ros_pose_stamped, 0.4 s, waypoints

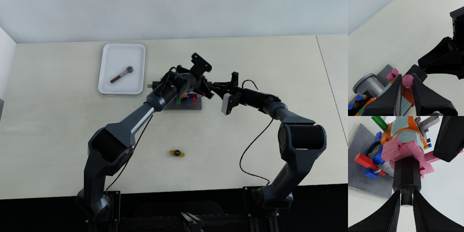R 420 -144 138, 54 77 -34, 56 -2 83, 16. L 423 -87 195, 48 -52 -71, -73 -68 1, 16. Camera -5 42 993, 34 -2 -94, -3 -100 1
right_pose: {position: {x: 0.4197, y: -0.1438, z: 0.1377}, orientation: {x: 0.427, y: 0.699, z: 0.573, w: 0.035}}
right_gripper: {position: 0.0161}
left_pose: {position: {x: 0.4231, y: -0.0870, z: 0.1950}, orientation: {x: 0.849, y: -0.366, z: 0.348, w: 0.155}}
left_gripper: {position: 0.0162}

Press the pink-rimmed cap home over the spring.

right_pose: {position: {x: 0.4133, y: -0.1488, z: 0.1404}, orientation: {x: 0.427, y: 0.699, z: 0.573, w: 0.034}}
right_gripper: {position: 0.0285}
left_pose: {position: {x: 0.4216, y: -0.0834, z: 0.2131}, orientation: {x: 0.844, y: -0.363, z: 0.362, w: 0.160}}
left_gripper: {position: 0.0291}
